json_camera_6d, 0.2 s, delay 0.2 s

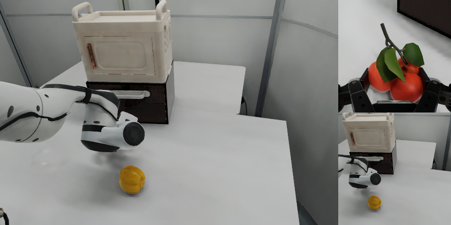R -245 114 995, -42 16 90, 83 -34 45, 72. Camera 662, -5 -83 -56
{"arm": {"position": [-0.245, 0.114, 0.995], "rotation": [-0.376, -0.926, -0.012, 0.827, -0.342, 0.445], "gripper": 0.072}}

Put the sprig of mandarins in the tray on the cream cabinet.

{"arm": {"position": [-0.244, 0.113, 0.997], "rotation": [-0.383, -0.924, -0.007, 0.827, -0.347, 0.442], "gripper": 0.032}}
